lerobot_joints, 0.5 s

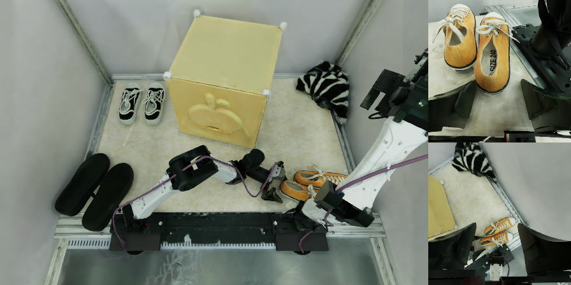R joints -37 80 122 -83 -2 -2, 225 -465 417, 63 -43 -65, -56 -83 0, 85. L joints -66 142 81 46 48 7, 128 -267 20, -40 -90 -18, -92 40 6, 84. Camera -172 -5 945, 49 2 -87, 0 -100 -2
{"right_j1.pos": -37.2, "right_j2.pos": 79.9, "right_j3.pos": 122.1, "right_j4.pos": -83.2, "right_j5.pos": -1.9, "right_j6.pos": -2.2, "right_grip.pos": 99, "left_j1.pos": -66.0, "left_j2.pos": 142.4, "left_j3.pos": 80.6, "left_j4.pos": 46.1, "left_j5.pos": 48.2, "left_j6.pos": 7.4, "left_grip.pos": 98}

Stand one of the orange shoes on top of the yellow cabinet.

{"right_j1.pos": -37.2, "right_j2.pos": 79.9, "right_j3.pos": 122.1, "right_j4.pos": -83.2, "right_j5.pos": -1.9, "right_j6.pos": -2.2, "right_grip.pos": 100, "left_j1.pos": -68.4, "left_j2.pos": 146.6, "left_j3.pos": 88.1, "left_j4.pos": 44.7, "left_j5.pos": 43.9, "left_j6.pos": 5.9, "left_grip.pos": 100}
